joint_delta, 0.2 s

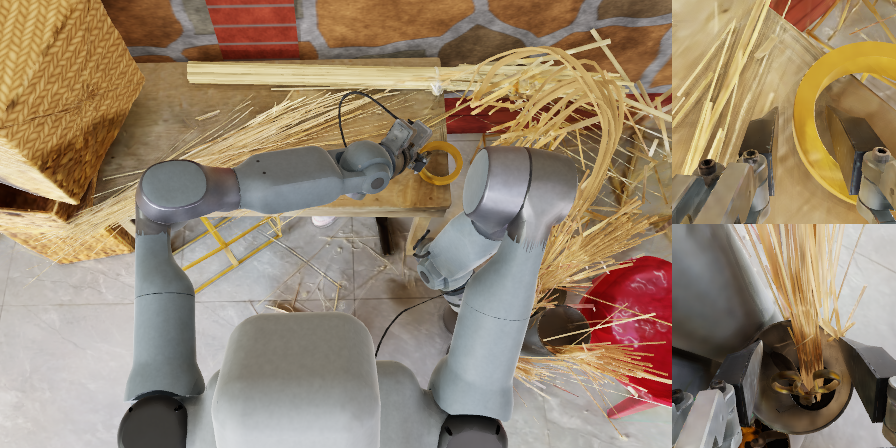R joints -114 -80 30 127 -41 41 -16, 173 -380 361, -37 -48 -79, -66 74 -14, 49. L joints 149 86 -101 -78 -118 23 -29, 600 -242 443, 50 -50 -70, -70 -71 0, 29. Camera -8 -36 1572, 35 0 -93, -2 -100 -1

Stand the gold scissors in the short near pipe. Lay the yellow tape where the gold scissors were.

R500500500500500500501501 L500500500500500500500501
